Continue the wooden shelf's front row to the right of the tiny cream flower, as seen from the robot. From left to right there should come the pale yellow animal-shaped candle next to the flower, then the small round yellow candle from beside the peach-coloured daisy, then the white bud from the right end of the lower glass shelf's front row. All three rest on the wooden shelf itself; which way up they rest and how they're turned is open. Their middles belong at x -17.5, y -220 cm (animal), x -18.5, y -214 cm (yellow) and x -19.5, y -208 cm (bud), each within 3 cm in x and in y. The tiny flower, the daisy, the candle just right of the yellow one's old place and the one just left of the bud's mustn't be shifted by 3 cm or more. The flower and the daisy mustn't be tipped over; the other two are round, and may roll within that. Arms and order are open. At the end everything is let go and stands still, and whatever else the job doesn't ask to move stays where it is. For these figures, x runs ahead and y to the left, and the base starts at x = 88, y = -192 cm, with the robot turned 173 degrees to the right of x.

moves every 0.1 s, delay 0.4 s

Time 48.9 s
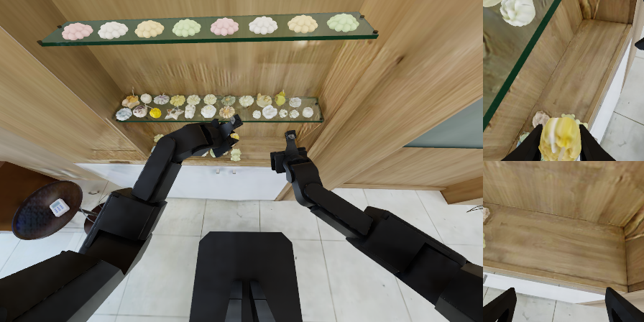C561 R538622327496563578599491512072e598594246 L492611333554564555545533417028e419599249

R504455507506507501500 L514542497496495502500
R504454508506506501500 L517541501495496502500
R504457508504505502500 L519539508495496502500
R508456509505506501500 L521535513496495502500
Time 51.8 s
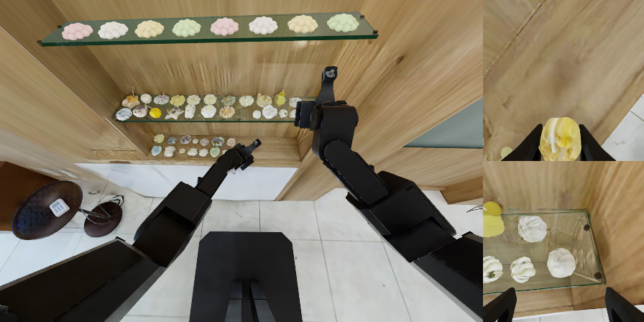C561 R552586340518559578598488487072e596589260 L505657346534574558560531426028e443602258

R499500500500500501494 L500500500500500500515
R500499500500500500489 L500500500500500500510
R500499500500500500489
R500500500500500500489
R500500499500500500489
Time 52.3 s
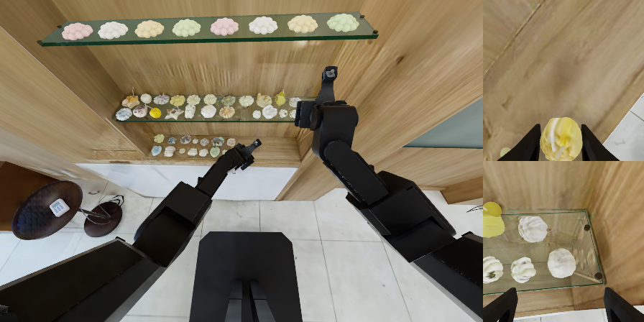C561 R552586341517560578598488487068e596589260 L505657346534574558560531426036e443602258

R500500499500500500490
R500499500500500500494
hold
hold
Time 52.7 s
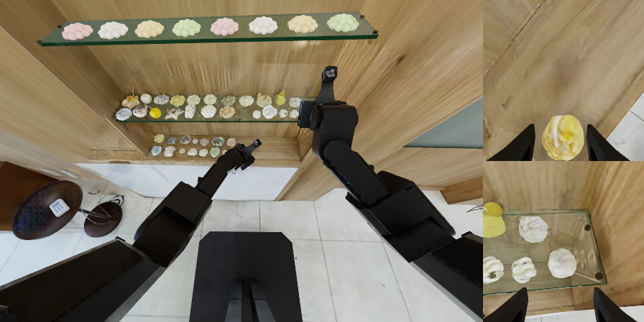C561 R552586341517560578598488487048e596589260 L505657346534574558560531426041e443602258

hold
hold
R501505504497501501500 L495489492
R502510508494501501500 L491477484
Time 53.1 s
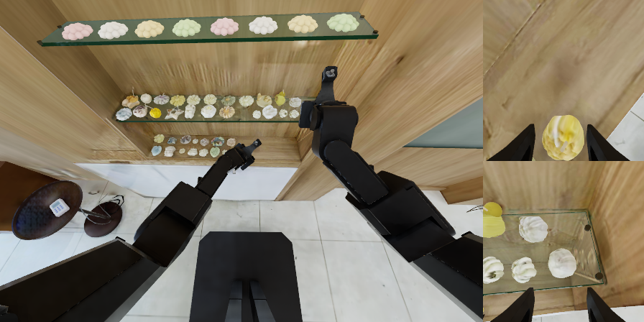C561 R552586341517560578598488487042e596589260 L505657346534574558560531426041e443602257

R503510511494501501500 L490470482
R504508512496502501500 L480474481501497498500
R503510512497501501500 L476473481501495497500
R502511512497501500500 L476472483502494496500
R504510512 L474473482501493495500
R503508512 L472475483501492494500
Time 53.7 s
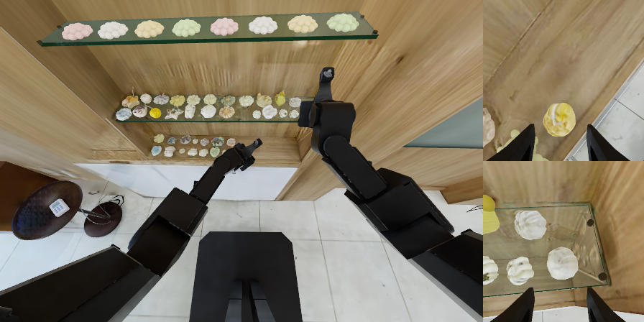C561 R553589343517565574599489487042e595588262 L503649339533575558560530426041e439604251

R503508510 L471477485501492495500
R502506507 L478485489501494497500
R501504506 L482486492501495497500
R500503506 L482489491500495497500
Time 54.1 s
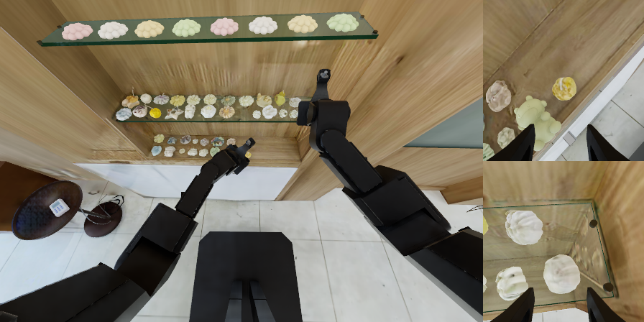C561 R554593347518567572598489486042e595588263 L496639332534572560568526431041e435606241

R501503506 L481490492500495498500
R501502506 L483493492500496499500
R501501505 L485493494501497499500
R500501505 L486494494500497499500
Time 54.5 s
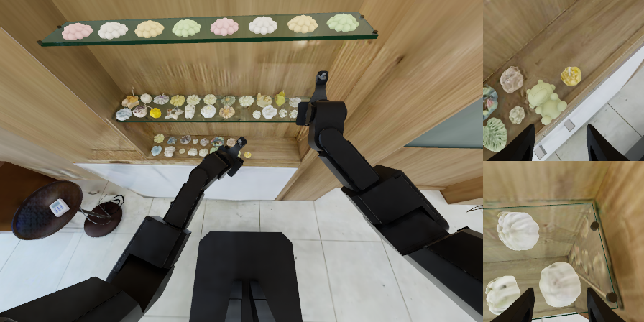C561 R554596349518567572598489486042e594589263 L491634329533571562573522436041e432606234

R500500504 L486496494500497499500
R500500504 L487495495
R500500504e503496505 L486496494500497499500
R500500504e503495505 L487496496500497500500
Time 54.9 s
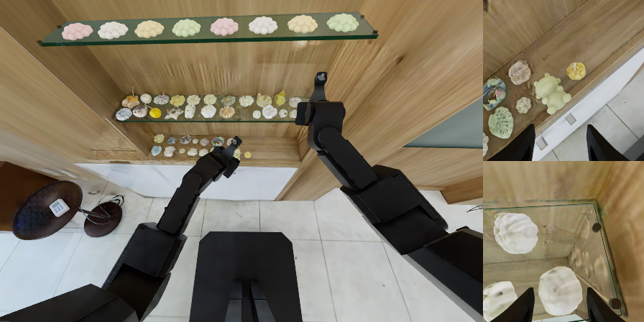C561 R555597350518567572598489486042e594589263 L488631326533570563576521438041e431606230

R501499504 L490498496
R502501502 L492499498
R502502501 L492500498
R502501501 L492501498
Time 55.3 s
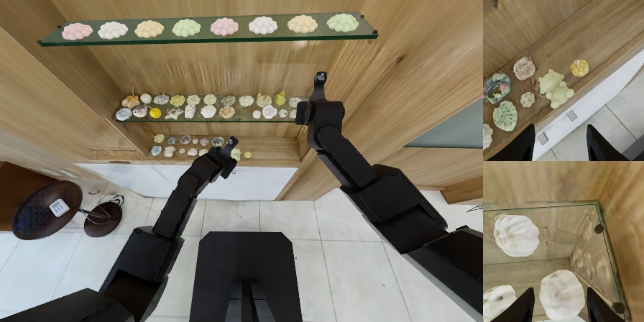C561 R554597351517567572599490487042e594588264 L486630325532570564578519440041e430606228

R502501501 L492501498
R502500501 L494501498
R502499501 L497500499
hold
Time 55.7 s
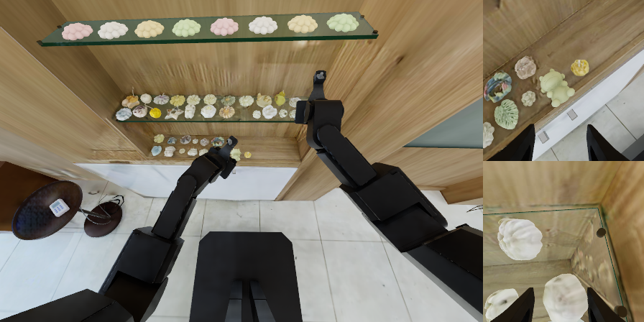C561 R554597351517568572599490487042e594588264 L486629325532570564578519440041e430606228

hold
hold
R500500500500500500494
R500500500500500501494
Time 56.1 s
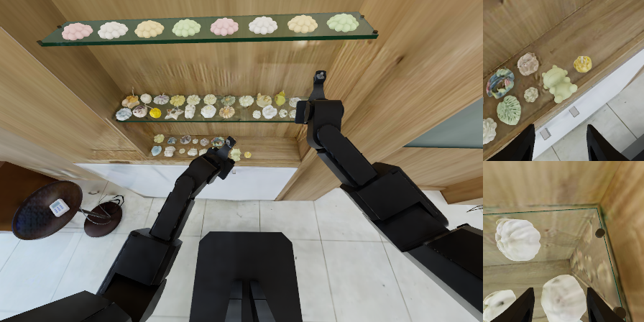C561 R554597351517567572598489487042e594588264 L484630325531570564578520441041e429606227

R500500500500500500489
R501500500500500500489
R501500500500500500489
R501500500500500500489
R501500500500500500494
R500500500500500500494
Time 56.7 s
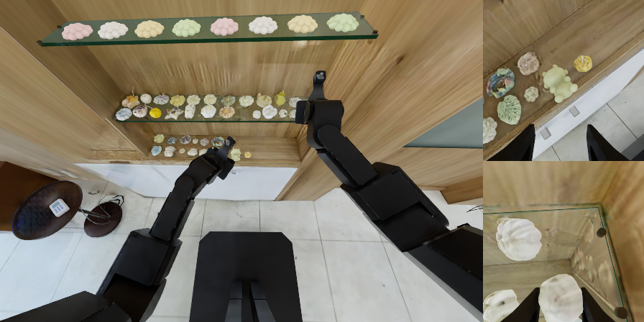C561 R554597351517568572599490487030e594588264 L484630325531570564578520441041e429606227

R497490486501500500494
R494479472502499500505
R487483464504496501500
R482495460504495502500
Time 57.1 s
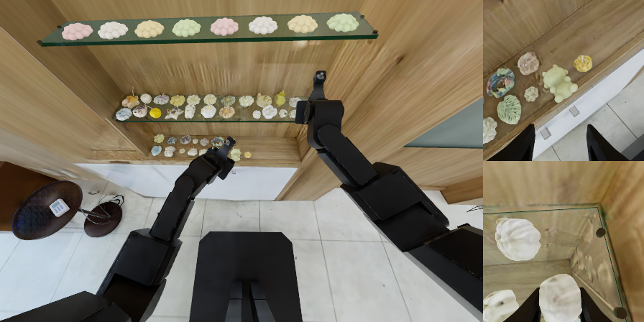C561 R554597351517568572599489487030e595587264 L484630325531570564578520441041e429606227

R481508457502496501500
R488504473502497501500
R485512484500497502500
R482522489499497502500
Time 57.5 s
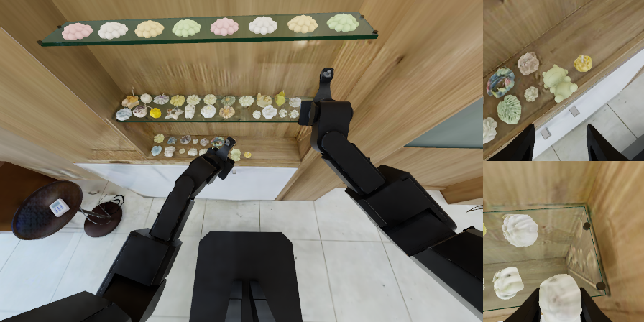C561 R553592341518565574598489486030e596588261 L484630325531570564578520441041e429606227

R477531487498497502500
R475540487497497502500e479520479
R477542492496497501500e478518481
R479541494495498502500
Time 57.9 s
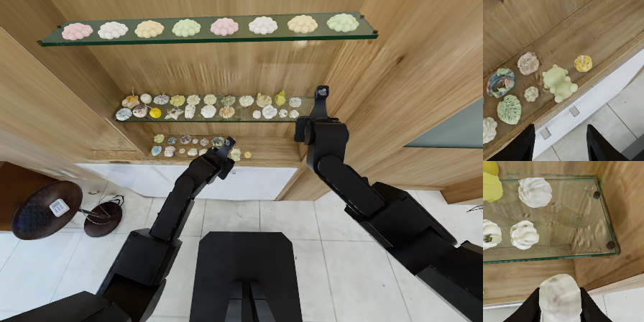C561 R549595334516562577599489488030e595593254 L484630325531570564578520441041e429606227

R488525497
R487526496
R482530496498498501500
R477541493496498501500
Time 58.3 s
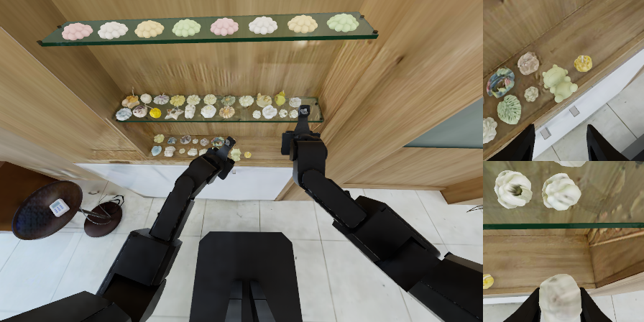C561 R541609332512564576599490492030e589597249 L484630325531570564578520441041e429606227

R484529493497499500500
R484529494496499501500
R481531498498498502500
R478539496496497501500
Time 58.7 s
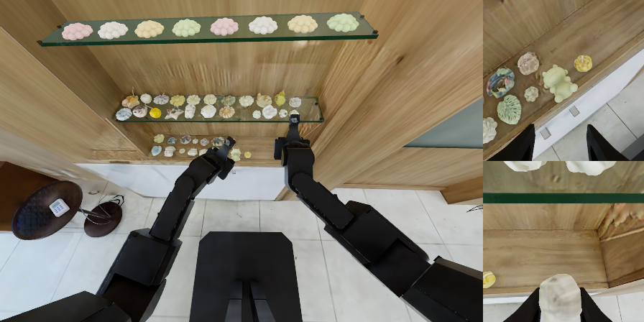C561 R537618332511564576599490493030e585600247 L484630325531570564578520441041e429606227

R485530493496498500500
R486527500497499500500
R482528508498498501500
R478534512497498502500
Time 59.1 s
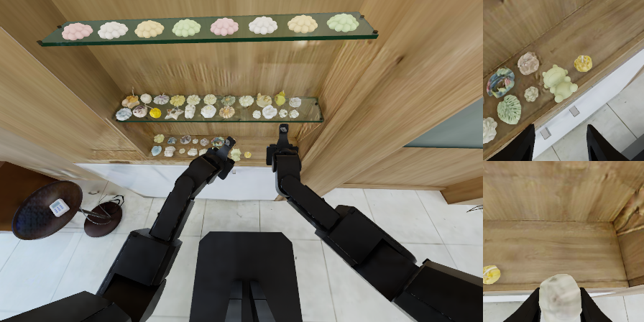C561 R531629333509565576600491496030e580602246 L484630325531570564578520441041e429606227

R487521509
R491518514
R490519518501499501500
R488523518
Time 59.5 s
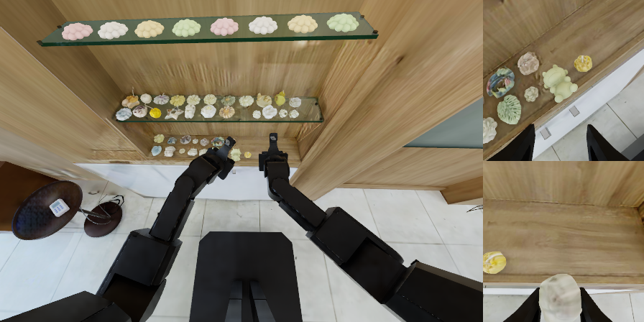C561 R525641334506567574600492500030e574604246 L484630325531570564578520441041e429606227

R491518513498499500500
R494516509
R496513507
R496512505
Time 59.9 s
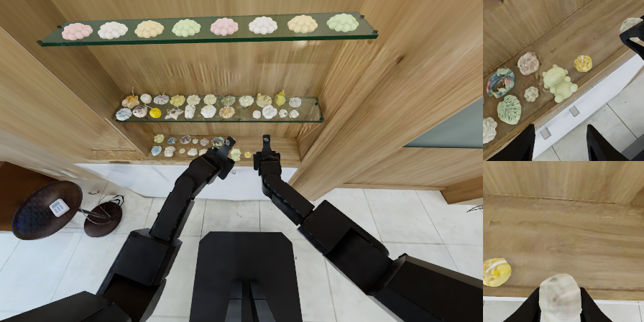C561 R522648340505566575600492501030e569604250 L484630325531570564578520441041e429606227

R495510504
R495507504
R495506504
R494506504
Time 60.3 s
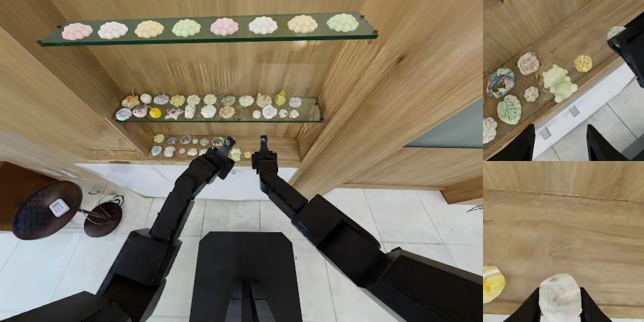C561 R521654343505568574600491502030e566603252 L484630325531570564578520441041e429606227

R494506504
R494504504
R494501502
R495500501
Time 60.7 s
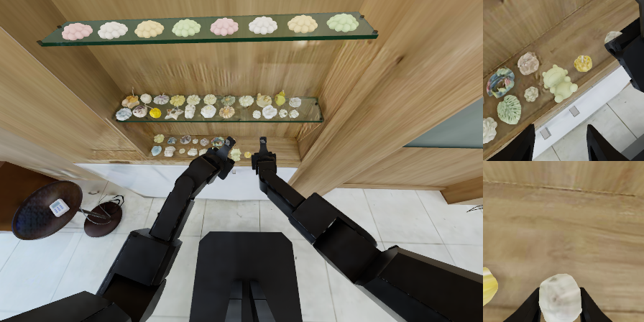C561 R521657344505568574600491502030e565603253 L484630325531570564578520441041e429606227

R495500500
R495500500
R495500500
R495500500
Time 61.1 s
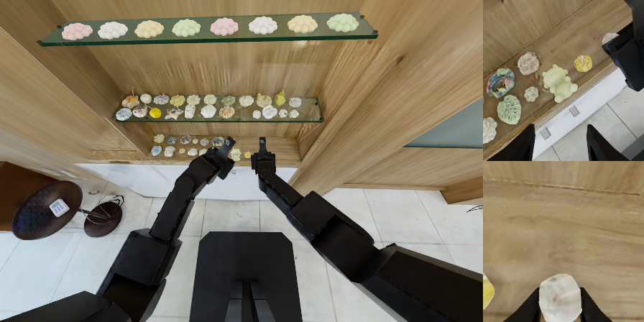C561 R521659345505568574600491502030e563603254 L484630325531570564578520441041e429606227

R495500500
R497500500
hold
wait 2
R500500500500500500515
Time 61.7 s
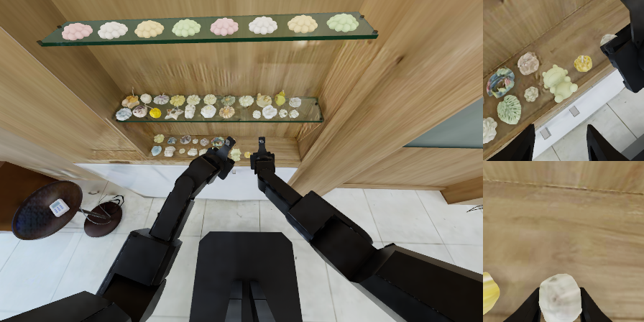C561 R520659345504568573600492502030e563603254 L484630325531570564578520441041e429606227

R500500500500500500515
R500499500500500500510
hold
hold
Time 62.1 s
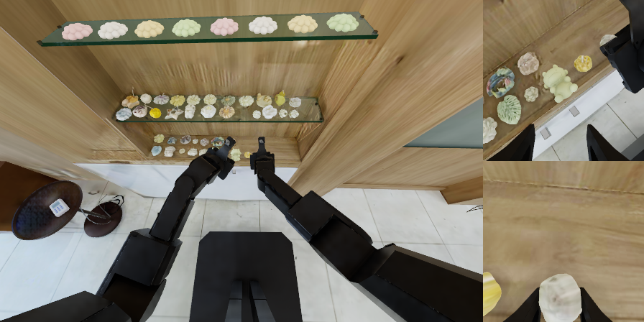C561 R520659345504568573600492502033e563603254 L484630325531570564578520441041e429606227

hold
R499482486
R499466471
R494449467504498502500
R494451463502498502500
R493446469503498502500
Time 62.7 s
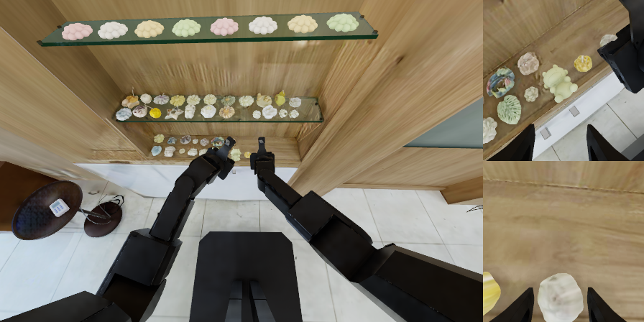C561 R521658344506571571600491500043e564603253 L484630325531570564578520441041e429606227

R493441474504498502500
R494462484503498502500
R496486492502498502500
R500502494
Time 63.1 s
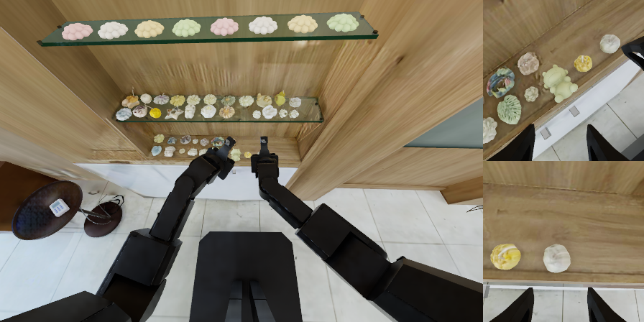C561 R520640332506569572600491500043e570604247 L484630325531570564578520441041e429606227

R501505494
R501505494
R501505494
R502504495
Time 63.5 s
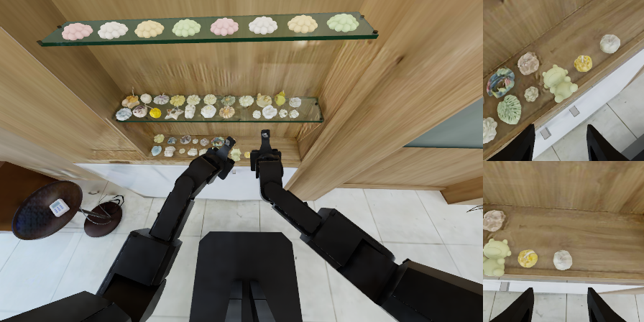C561 R518628329504566575600493501043e572604246 L484630325531570564578520441041e429606227

R502502498
hold
hold
hold
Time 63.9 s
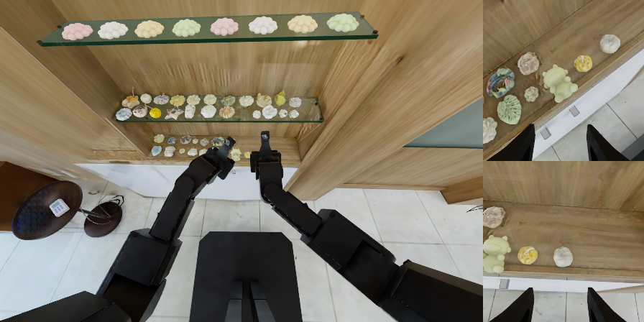C561 R518630328504567574600492502043e573604245 L484630325531570564578520441041e429606227

hold
hold
hold
hold
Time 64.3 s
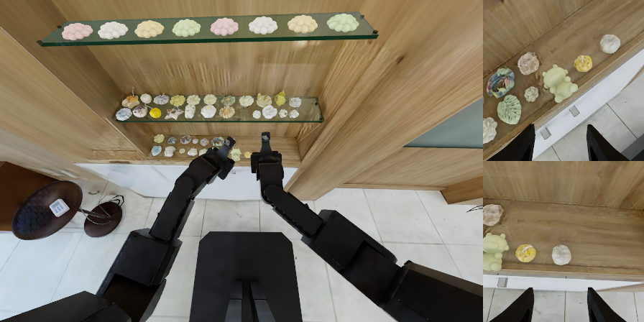C561 R519630328504567574600492502043e573604245 L484630325531570564578520441041e429606227

hold
hold
hold
hold
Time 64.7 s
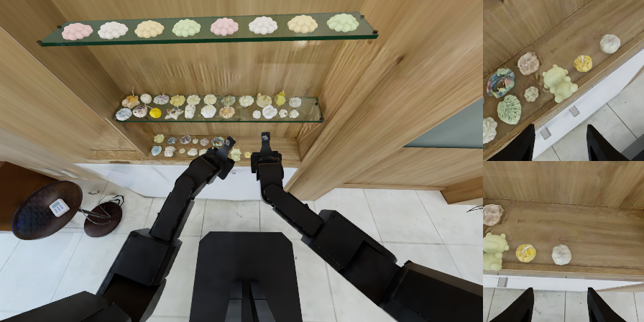C561 R519630328504567574600492502043e573604245 L484630325531570564578520441041e429606227

hold
hold
hold
hold
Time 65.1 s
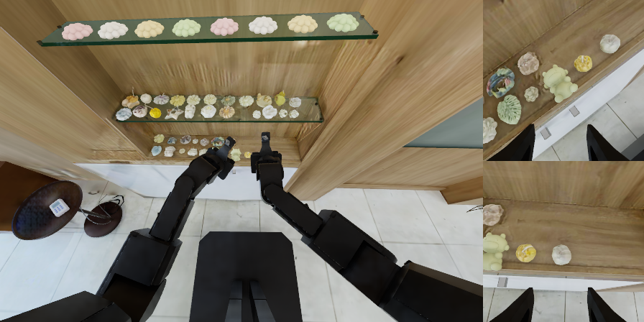C561 R519630328504567574600492502043e573604245 L484630325531570564578520441041e429606227

done
